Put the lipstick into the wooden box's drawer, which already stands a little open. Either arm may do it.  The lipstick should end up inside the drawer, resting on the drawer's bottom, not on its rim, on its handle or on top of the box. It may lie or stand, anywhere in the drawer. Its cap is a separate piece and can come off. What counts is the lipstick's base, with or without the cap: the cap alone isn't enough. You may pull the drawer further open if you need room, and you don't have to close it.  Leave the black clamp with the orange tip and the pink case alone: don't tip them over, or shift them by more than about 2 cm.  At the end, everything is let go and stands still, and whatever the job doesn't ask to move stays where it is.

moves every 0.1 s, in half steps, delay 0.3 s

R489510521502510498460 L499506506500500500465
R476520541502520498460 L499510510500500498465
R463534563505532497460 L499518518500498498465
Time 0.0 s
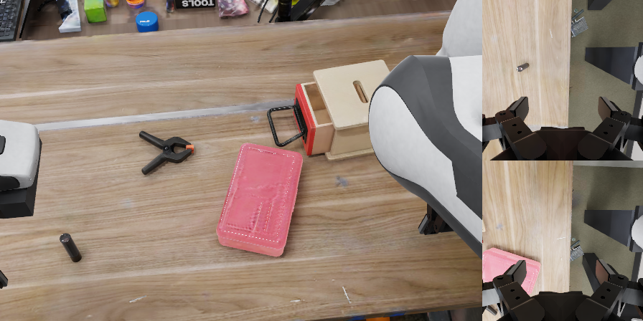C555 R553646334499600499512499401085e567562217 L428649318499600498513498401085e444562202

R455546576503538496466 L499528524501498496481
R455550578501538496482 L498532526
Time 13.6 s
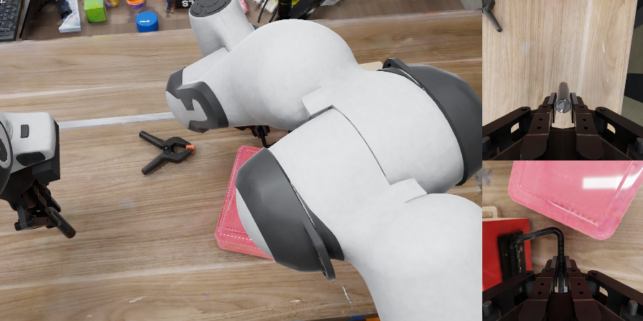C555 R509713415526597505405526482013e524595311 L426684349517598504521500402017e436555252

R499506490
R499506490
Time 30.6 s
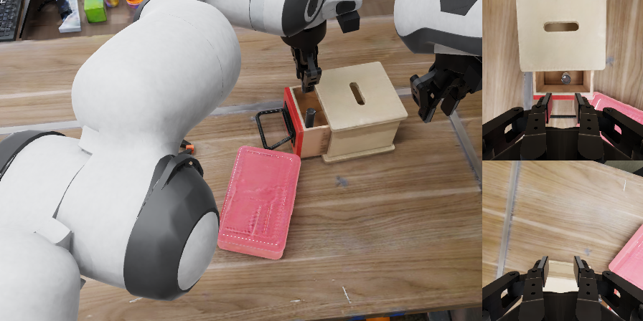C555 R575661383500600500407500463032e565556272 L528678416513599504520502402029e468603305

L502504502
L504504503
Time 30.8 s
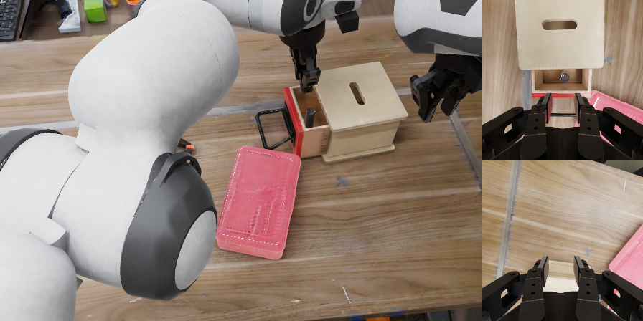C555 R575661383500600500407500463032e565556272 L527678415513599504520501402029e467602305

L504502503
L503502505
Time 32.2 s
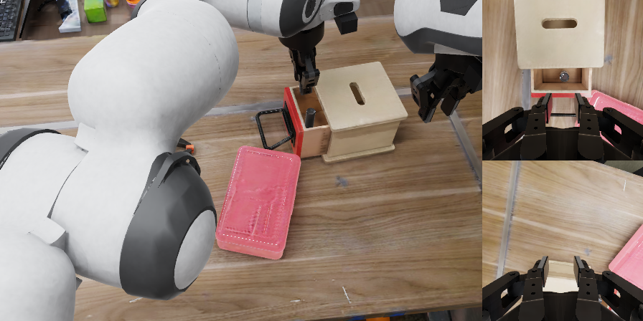C555 R575661383500600500407500463032e565556272 L527678415513599504521501402029e467602305

hold
hold
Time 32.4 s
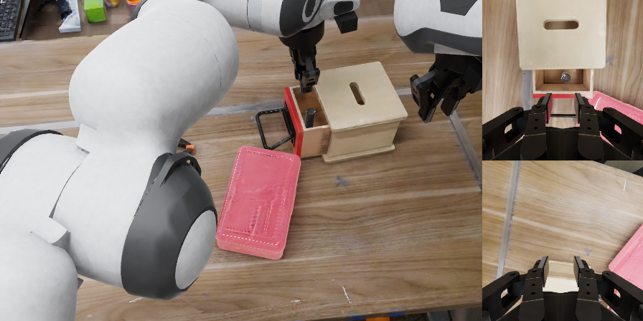C555 R575661383500600500407500463032e565556272 L527678416513599504521501402029e467602305

done
